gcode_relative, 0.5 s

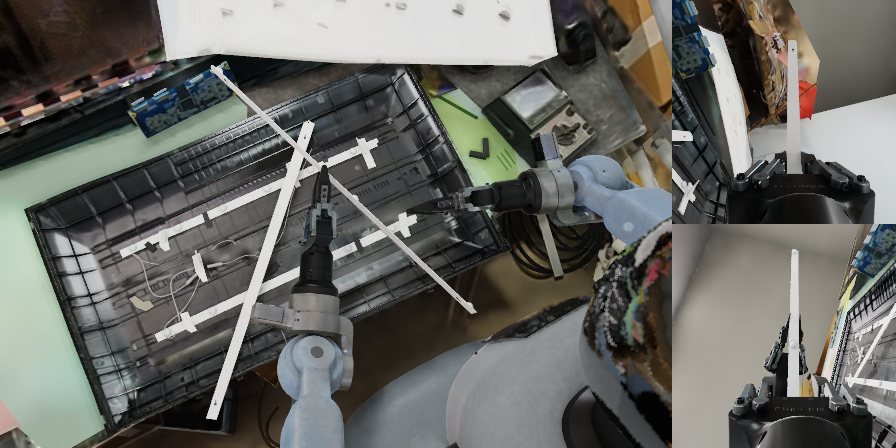R 366 -71 197, 30 95 10, 28 1 -96, 45. L 477 35 226, 85 -52 8, -19 -16 97, 18. Camera 68 232 1350, 28 -15 -95, -47 -88 0

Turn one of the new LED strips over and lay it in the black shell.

T1 G91 G1 X2.1 Y13.5 Z2.4 A2.6 B1.6 C0.8 S43.9
T2 G91 G1 X-2.2 Y-6.8 Z6.5 A-2.5 B-1.9 C-0.8 S0.0
